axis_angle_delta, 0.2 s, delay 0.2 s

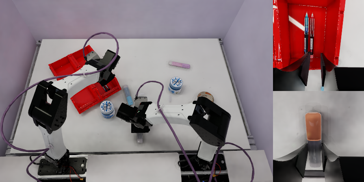R 156 -34 19, 34 0 -94, 0 -100 0, 25. L 399 131 87, 57 23 -79, 59 -79 19, 22. Camera -180 -4 953, 50 -2 -86, -3 -100 1

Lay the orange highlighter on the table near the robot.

right position: 0.0 0.0 0.0; gripper: 4.0
left position: 0.0 0.0 0.0; rotation: 0.48 0.87 0.00 0.1; gripper: 2.2
